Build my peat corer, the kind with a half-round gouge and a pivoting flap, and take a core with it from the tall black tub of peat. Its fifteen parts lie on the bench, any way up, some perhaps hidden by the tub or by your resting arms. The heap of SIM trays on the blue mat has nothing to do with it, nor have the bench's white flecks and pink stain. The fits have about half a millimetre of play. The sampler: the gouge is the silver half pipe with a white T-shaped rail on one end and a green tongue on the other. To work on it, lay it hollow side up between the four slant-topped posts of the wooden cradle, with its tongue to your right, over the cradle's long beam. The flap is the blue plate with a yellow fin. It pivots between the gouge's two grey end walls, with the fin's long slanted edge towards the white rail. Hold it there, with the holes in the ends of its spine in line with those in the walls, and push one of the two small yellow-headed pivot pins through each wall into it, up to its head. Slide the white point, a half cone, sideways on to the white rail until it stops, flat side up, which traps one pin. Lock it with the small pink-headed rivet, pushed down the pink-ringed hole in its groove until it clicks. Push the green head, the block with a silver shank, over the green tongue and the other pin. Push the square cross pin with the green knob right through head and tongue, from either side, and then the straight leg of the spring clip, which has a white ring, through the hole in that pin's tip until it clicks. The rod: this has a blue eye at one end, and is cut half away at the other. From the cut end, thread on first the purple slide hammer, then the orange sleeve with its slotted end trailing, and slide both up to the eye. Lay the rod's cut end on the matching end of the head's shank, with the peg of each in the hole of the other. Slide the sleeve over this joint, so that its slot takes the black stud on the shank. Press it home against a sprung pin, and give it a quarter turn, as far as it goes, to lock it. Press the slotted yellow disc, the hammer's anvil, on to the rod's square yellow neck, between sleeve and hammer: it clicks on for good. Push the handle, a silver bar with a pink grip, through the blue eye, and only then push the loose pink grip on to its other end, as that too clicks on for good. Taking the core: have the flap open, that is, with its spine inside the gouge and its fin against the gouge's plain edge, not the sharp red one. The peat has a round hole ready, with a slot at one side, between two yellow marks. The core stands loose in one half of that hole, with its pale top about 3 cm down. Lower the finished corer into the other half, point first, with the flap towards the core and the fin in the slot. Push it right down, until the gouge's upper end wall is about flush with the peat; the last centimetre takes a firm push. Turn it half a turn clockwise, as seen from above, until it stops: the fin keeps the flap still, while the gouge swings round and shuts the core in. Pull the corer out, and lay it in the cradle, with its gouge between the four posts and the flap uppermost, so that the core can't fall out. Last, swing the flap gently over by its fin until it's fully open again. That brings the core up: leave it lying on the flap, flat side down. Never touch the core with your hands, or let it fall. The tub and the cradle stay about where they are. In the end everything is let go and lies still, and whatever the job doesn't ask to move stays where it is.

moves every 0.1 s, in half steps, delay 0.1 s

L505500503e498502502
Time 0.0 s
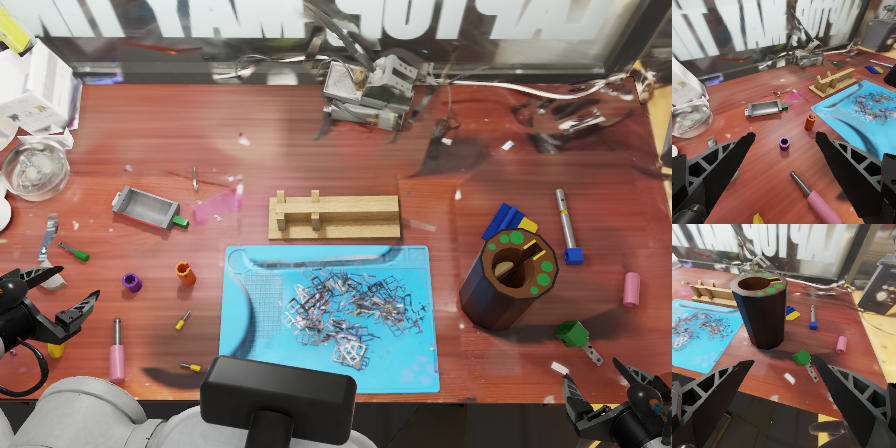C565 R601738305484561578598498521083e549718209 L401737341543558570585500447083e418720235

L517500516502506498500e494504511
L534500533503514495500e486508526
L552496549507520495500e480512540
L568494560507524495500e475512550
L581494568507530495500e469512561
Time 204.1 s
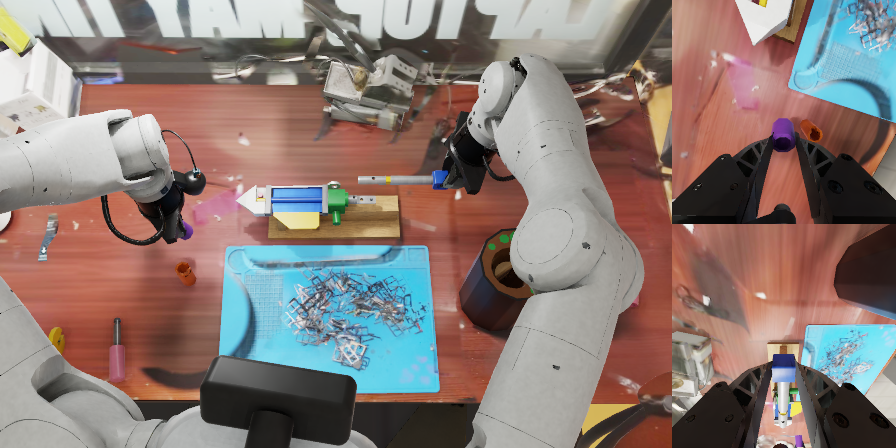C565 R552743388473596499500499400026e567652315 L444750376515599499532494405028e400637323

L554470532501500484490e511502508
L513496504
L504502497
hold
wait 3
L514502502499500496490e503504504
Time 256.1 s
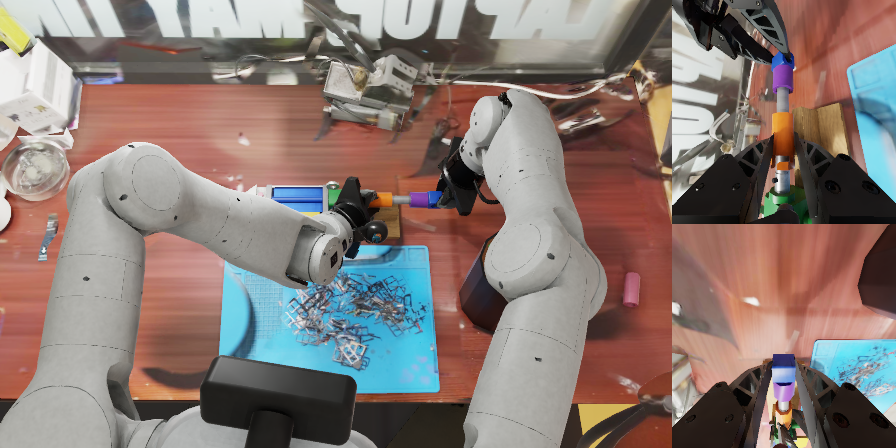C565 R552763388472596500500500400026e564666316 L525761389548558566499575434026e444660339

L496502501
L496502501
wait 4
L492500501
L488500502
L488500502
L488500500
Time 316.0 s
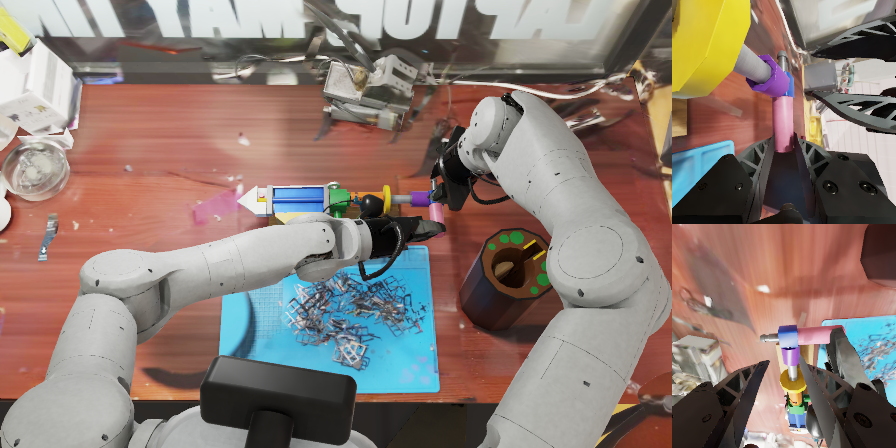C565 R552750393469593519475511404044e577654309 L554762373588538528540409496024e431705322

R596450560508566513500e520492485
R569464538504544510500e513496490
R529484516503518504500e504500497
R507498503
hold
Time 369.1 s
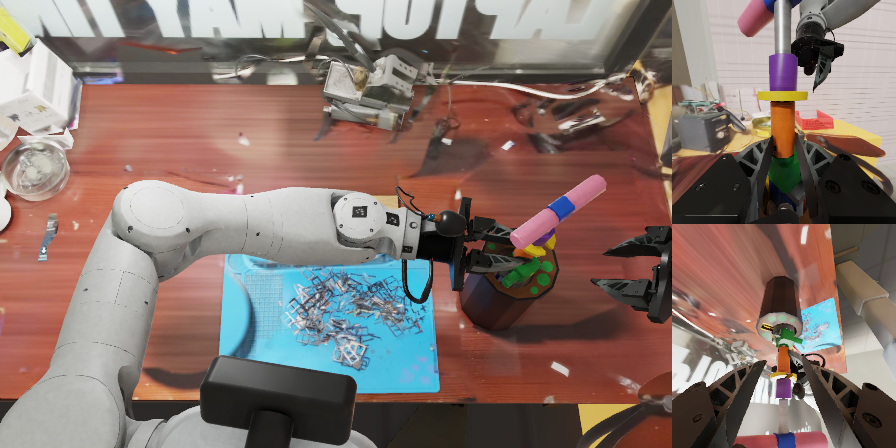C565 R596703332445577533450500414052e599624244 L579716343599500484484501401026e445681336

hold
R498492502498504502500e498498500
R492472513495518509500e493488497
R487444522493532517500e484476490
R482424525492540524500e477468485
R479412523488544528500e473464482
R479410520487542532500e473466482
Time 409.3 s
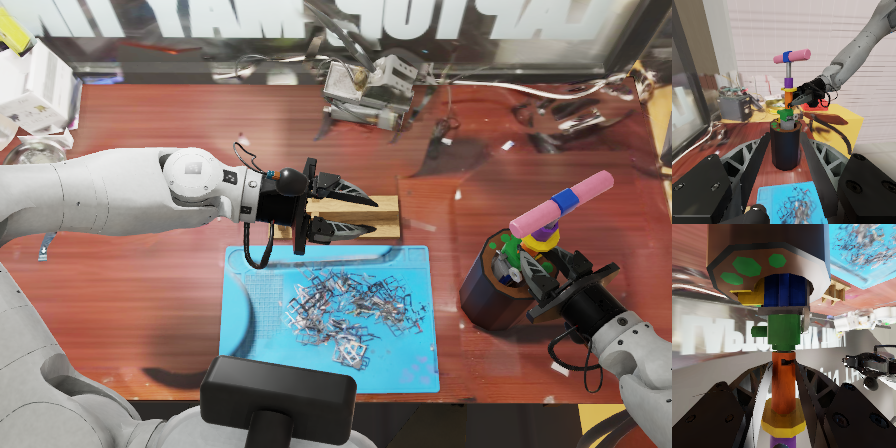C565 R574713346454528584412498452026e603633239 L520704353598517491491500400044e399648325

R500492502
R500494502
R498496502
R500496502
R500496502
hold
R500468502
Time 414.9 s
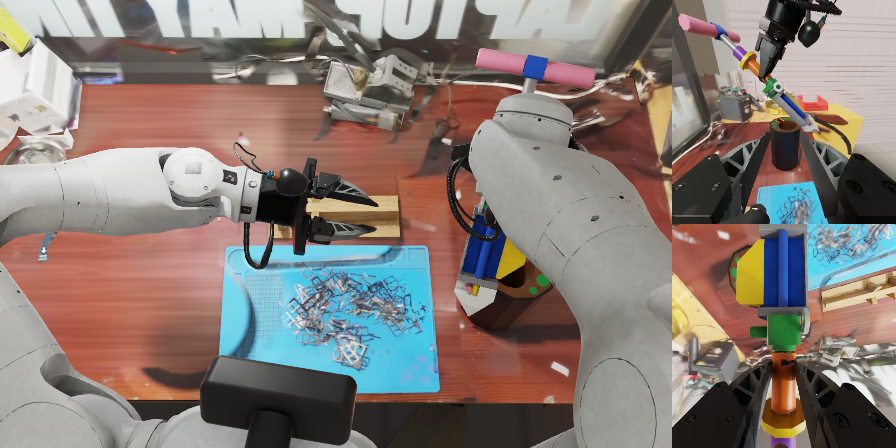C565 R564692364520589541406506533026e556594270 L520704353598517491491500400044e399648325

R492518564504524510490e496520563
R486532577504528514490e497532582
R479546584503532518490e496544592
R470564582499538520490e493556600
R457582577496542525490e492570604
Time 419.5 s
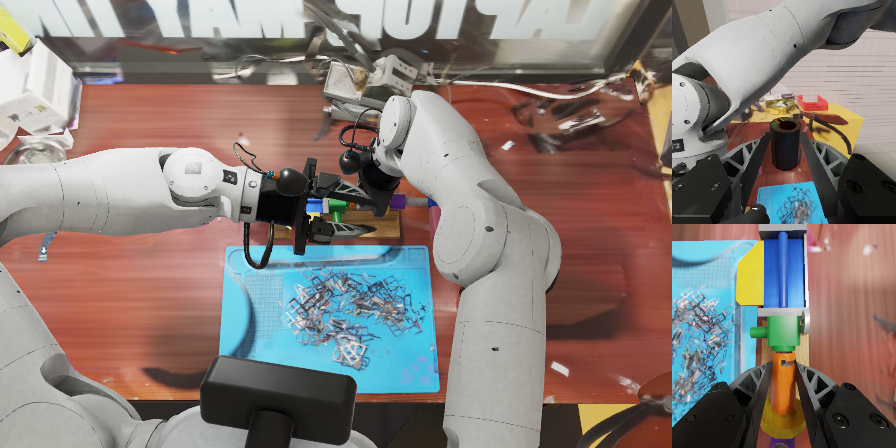C565 R514762387468595499500502600026e548659321 L520704353598517491491500400044e399648325

R501504504
R500506502
R500508500
R502508500
R502508500
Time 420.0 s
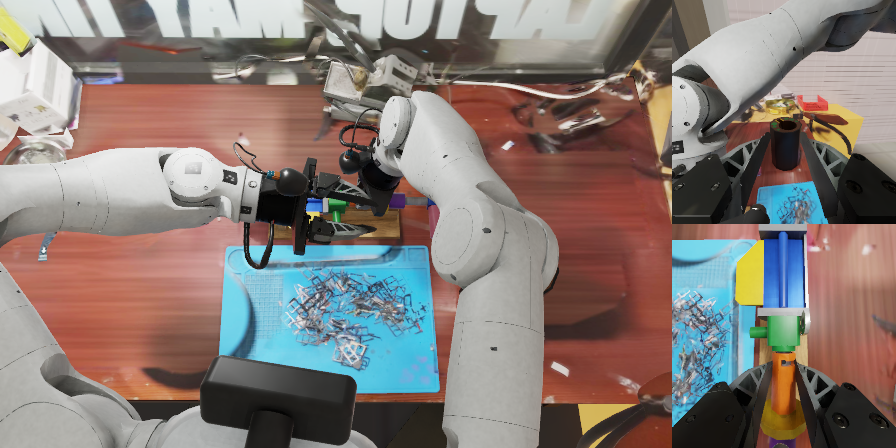C565 R514762388467595499500501600026e548659321 L520704353598517491491500400044e399648325

R500500500
hold
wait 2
R500502500500500500515
R500502500500500500515
R500502500500500500512
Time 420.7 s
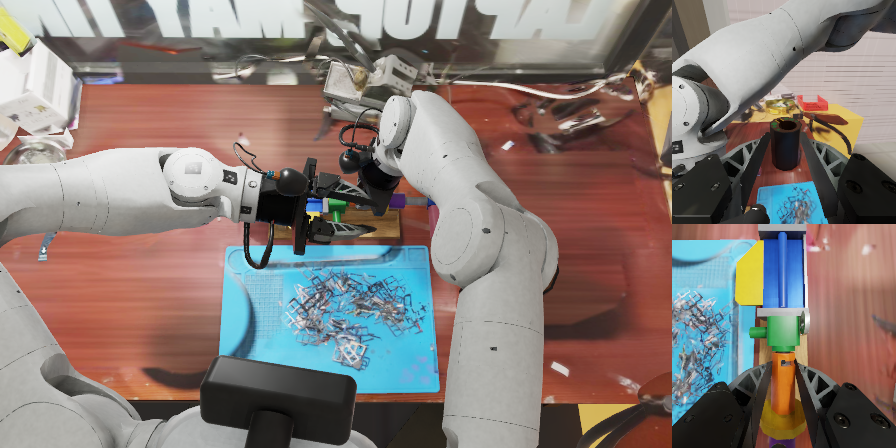C565 R513762388467595499501501600038e548659321 L520704353598517491491500400044e399648325

hold
hold
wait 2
R510474500
R518448501
R527432504500500500540
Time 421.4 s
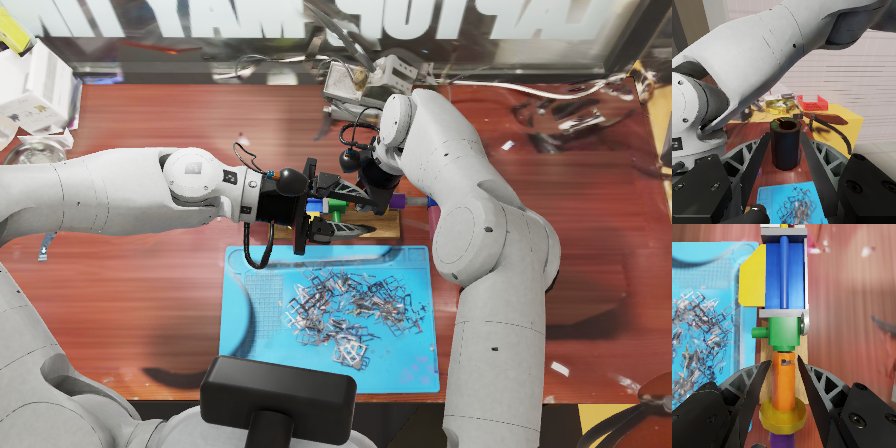C565 R515757388468595499500501600040e549657320 L520704353598517491491500400044e399648325

R524434498500500500540
R512462500500500502526
R504486499500502502507
R499500496
hold
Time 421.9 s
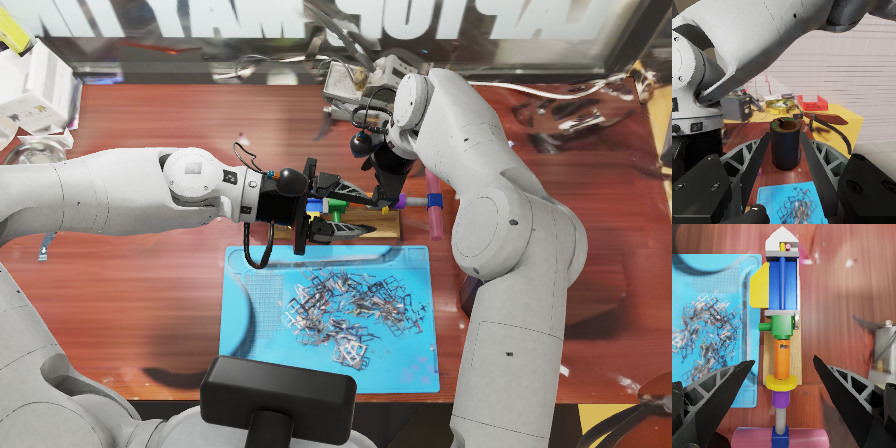C565 R518749388467594499500501600080e552650319 L520704353598517491491500400044e399648325

hold
hold
L500500500500500500478
L500500500500500500478
L500500500500500500488
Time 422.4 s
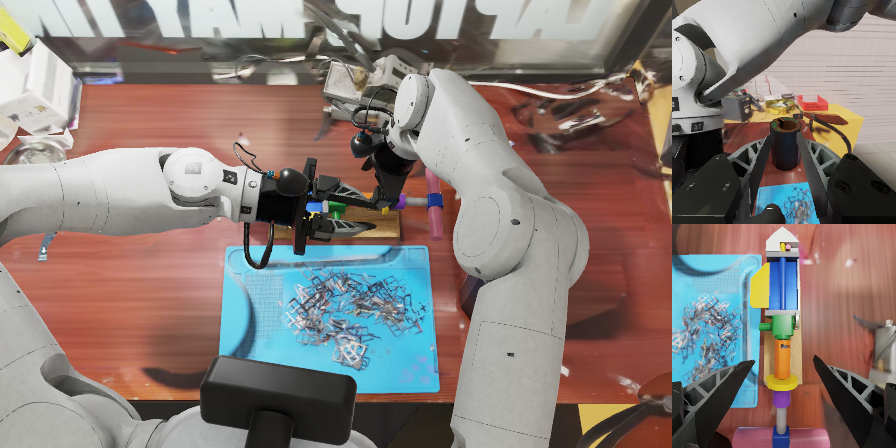C565 R518749388467594499501501600080e552650319 L520704353598517491491500400023e399648325

hold
hold
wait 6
L500506502e502500502
L503520504501496506500e505500503
L503544506500492512500e507502505
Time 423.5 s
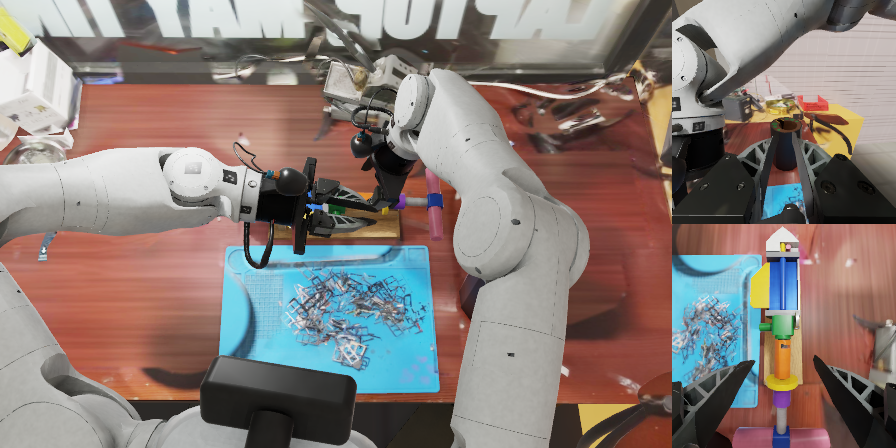C565 R518749388467594499501501600080e553649319 L520706354598519493493500400022e400648326

L501562506501490518500e511502508
L497582509504486524500e514502510
L493592509506484527500e518502511
L487602508507482531500e520504513
L479606511511482533500e523504515
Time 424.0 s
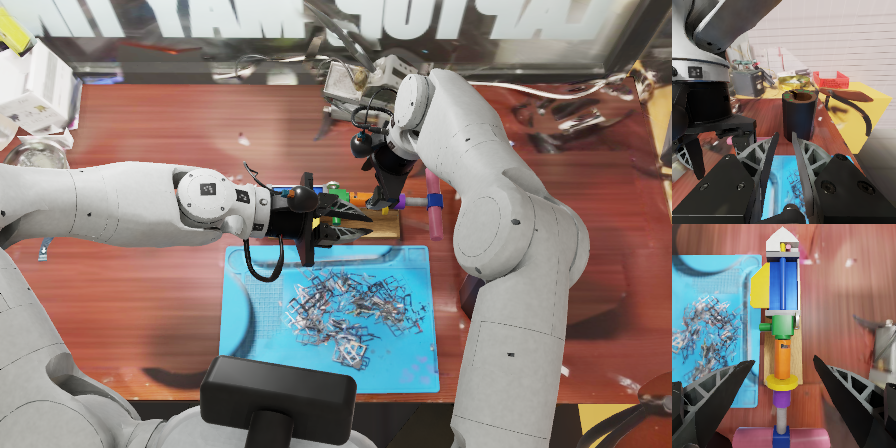C565 R518749388467594499501501600080e553649319 L519724357592538507506504400022e403648328

L469604511517484534500e525506516
L461600512522484535500e527506516
L457588513526486534500e529506516
L455574513529490532500e529506516
L455558513533492529500e528508514
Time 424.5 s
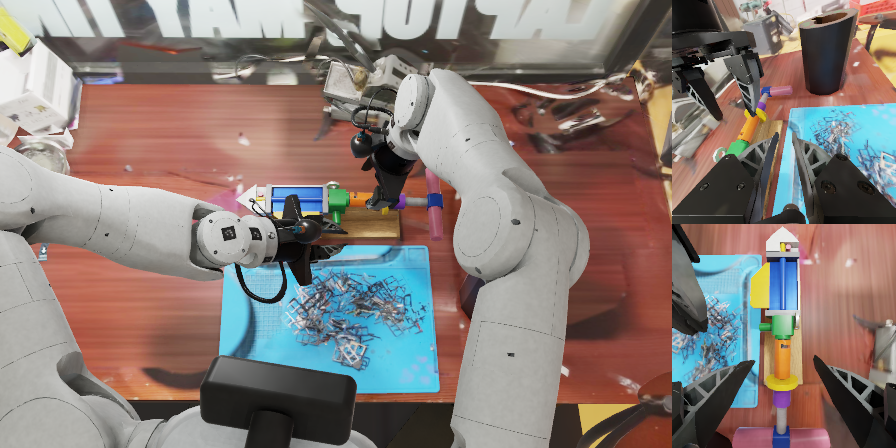C565 R518749388467594499501501600080e553649319 L508750364572561534517532407022e410650331

L455544513536494525500e528508514
L463528510536496521500e528508512
L469516509535498519500e526508512
L478502503535502515500e524506510
L484494500530504513500e522506509
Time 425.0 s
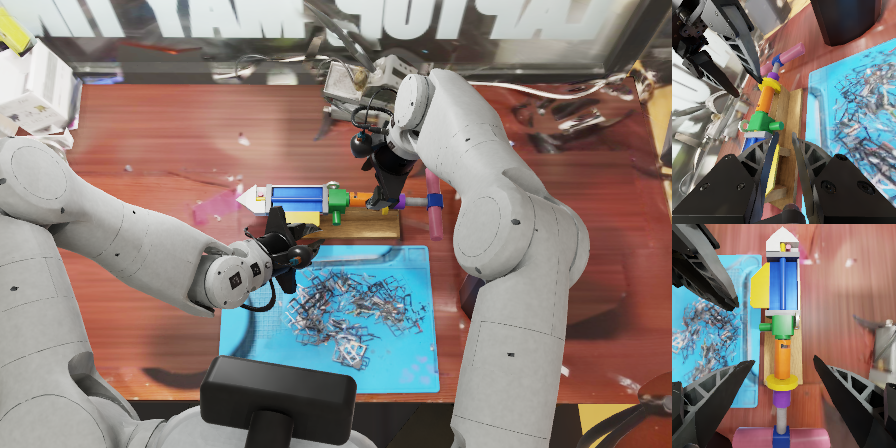C565 R518749388467594499501501600080e553649319 L498755369559557557514562423022e415651334

L490490498526504510500e517504507
L495486497523504505500e515506506
L497490494517504503500e513506504
L499496494509502503500e509502503
L501500496e504502501
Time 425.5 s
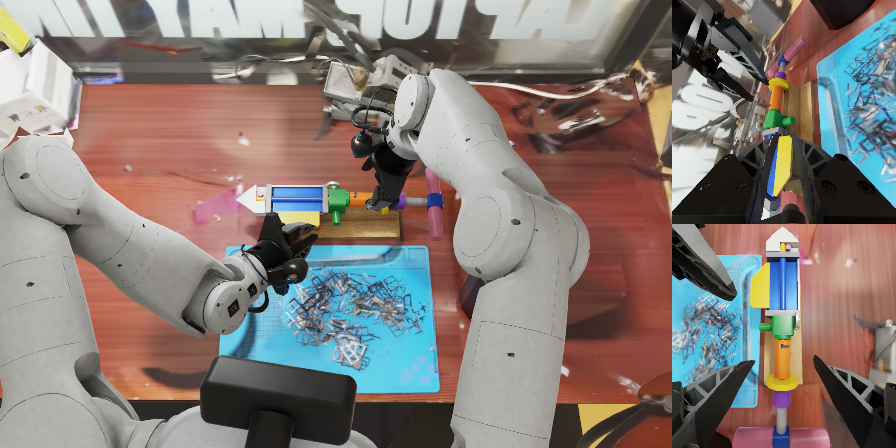C565 R518749388467594499501501600080e553649319 L496752369557548567508578438022e419652336

L502502498
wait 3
L492506503505498503500e505508503
L472520513515496508500e515524506
L453532513528494514500e526544510
L448536506535494517500e532558509
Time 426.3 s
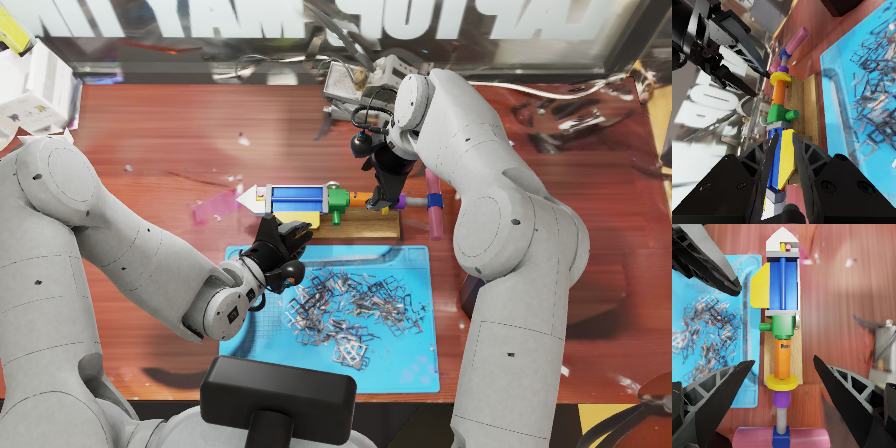C565 R518749388467594499501501600080e553649319 L491754373552541574505586449022e421656336

L462530492531500515500e530556508
L480520487520502511500e521538503
L493510493509502505500e508518501
L498504498
L498502500
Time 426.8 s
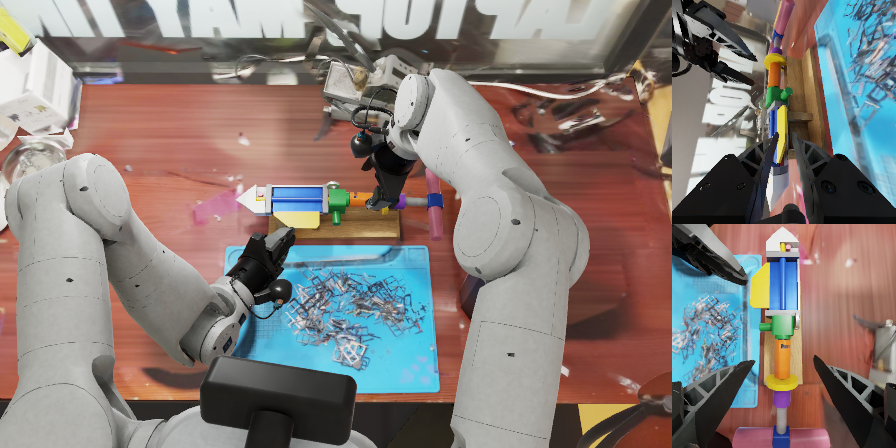C565 R518749388467594499501501600080e553649319 L486757371550533580498593463022e426664338

hold
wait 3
L505502509
L513506518
L518508524
L518508524e491516497
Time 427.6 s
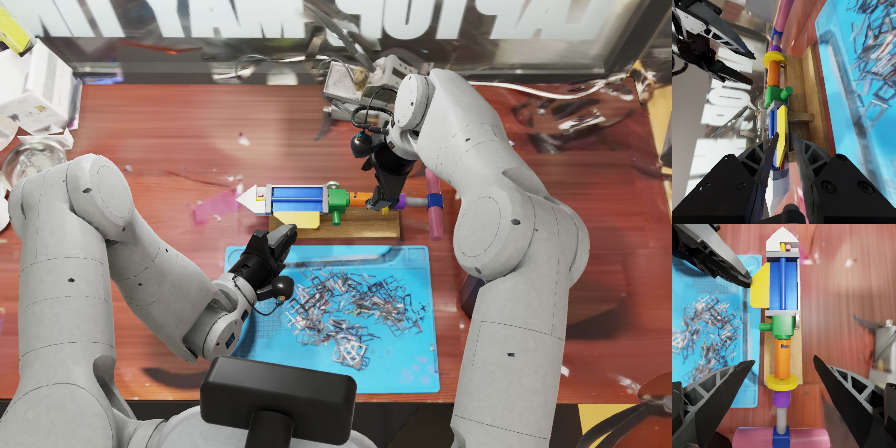C565 R518749388467594499501501600080e553649319 L487759375550532580498593464022e426664338

L511496517498498498500e481502495
L502486510494496499500
L501480506484498499500
L501472508475498498500
L498468512469498499500
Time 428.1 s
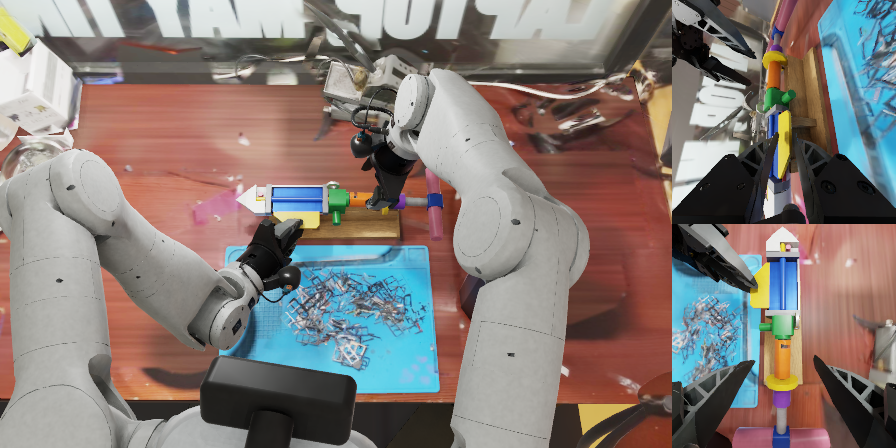C565 R518749388467594499501501600080e553649319 L489757376549542576498588452022e423658337

L499468516465498499500
L499466520465498499500
L499466522467498499500
L500466524467498499500
L502468526467498499500
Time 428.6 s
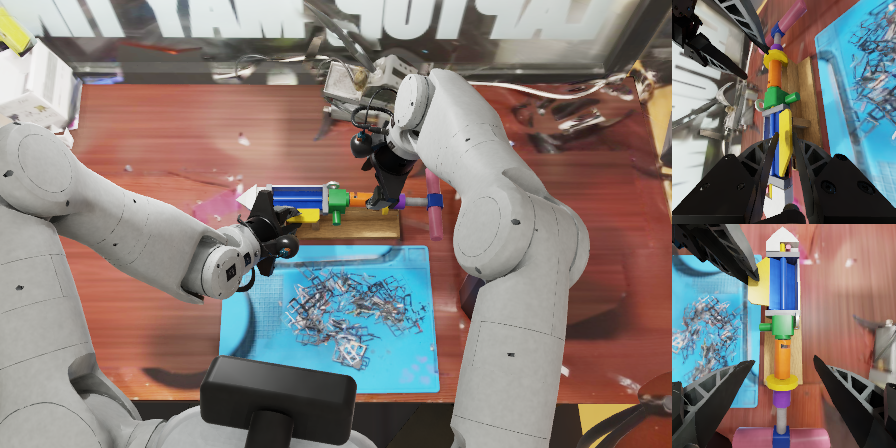C565 R518749388467594499501501600080e553649319 L489753377548567557498565424022e418641333

L503468530471498498500
L503472530473498498500
L501476530473498498500
L503478530473498498500
L503482532475498498500
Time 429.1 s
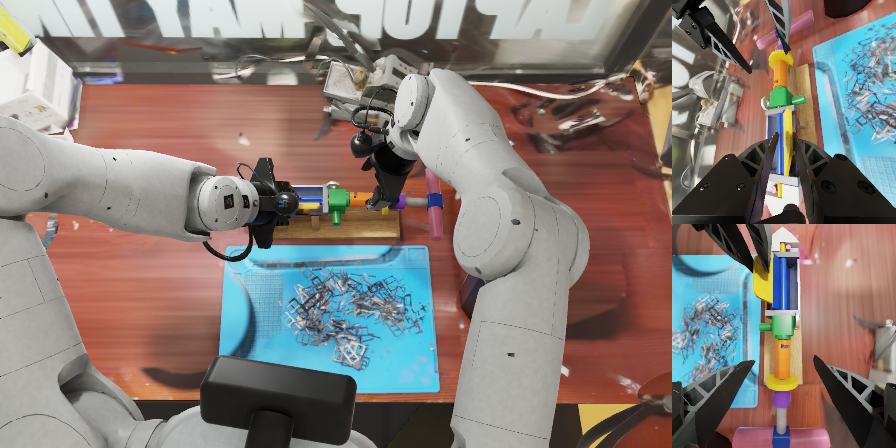C565 R518749388467594499501501600080e553649319 L489749382548579538499544410022e417634330

L503484530477500497500
L502490528480500499500
L502494526482498499500
L504496526484498499500
L504500526486500500500
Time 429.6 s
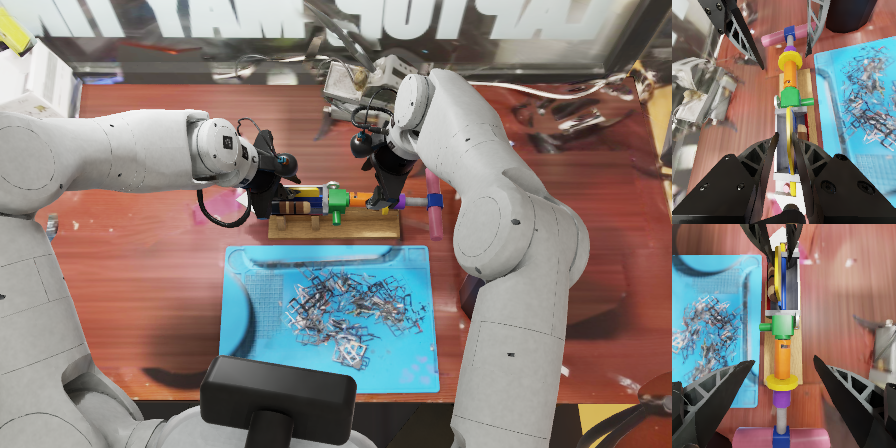C565 R518749388467594499501501600080e553649319 L489746389549585520500523403022e420635332

L504502526490500500500
L504504524494500499500
L503508522
L503510520
L503510518
